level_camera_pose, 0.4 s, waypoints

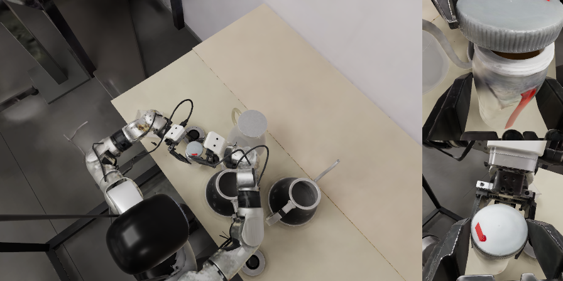R -45 806 276, -86 42 30, 34 1 94, 50. L -56 865 277, 75 38 -54, -58 -1 -82, 50. Camera 996, 0 94 35, 100 0 0
R489702319414542530534501594050 L486716319575538446442499418050

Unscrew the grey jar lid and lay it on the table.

R491699318414542529533502594009 L486716320576538447443499418008
